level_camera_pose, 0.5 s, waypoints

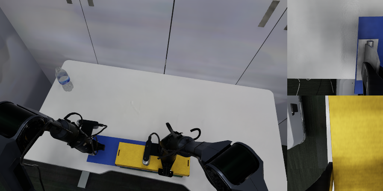R 90 862 214, 0 100 0, 16 0 99, 91. L -220 862 263, 3 99 10, 99 -2 -15, 3. Camera 958, 0 85 52, 100 0 0
R523716303500600500516500599091 L445716316503599510599498485003

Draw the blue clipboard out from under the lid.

R523716303499600499517501598078 L423716317502600508599499485000
